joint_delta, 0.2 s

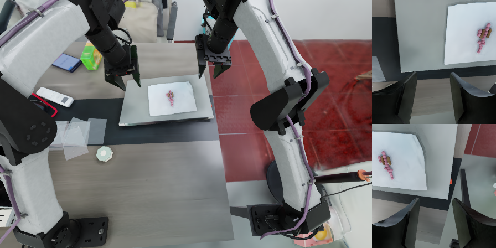R joints 21 149 166 -93 -6 18, 444 -107 138, 17 17 -97, 7 -98 -16, 49. L joints -18 130 127 -77 5 -23, 418 147 127, 14 -14 -98, 8 -98 16, 49. Camera 59 -2 564, 43 -5 -90, -6 -100 3

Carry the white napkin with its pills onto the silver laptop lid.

R500501500486494498501 L503489505496505505501
